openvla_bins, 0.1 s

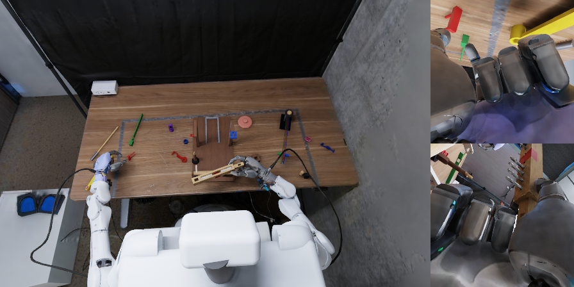R 72 116 1215, -95 27 -17, 32 83 -46, 26, tips -60 -148 236, -58 -184 236, -27 -148 136, -6 -149 133, 15 -156 127. L -479 75 1378, 41 -1 91, -73 -60 33, 24, tips -53 155 228, -52 186 228, -23 156 128, -4 159 124, 14 165 116. Camera 1304, 0 -48 -87

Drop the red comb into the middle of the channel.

128 128 128 128 128 128 0 128 128 128 128 128 128 128 128 128 128 128 128 128 128 128 131 128 134 128 127 126 73 128 128 128 128 128 128 128 128 128 128 128 128 128 128 128
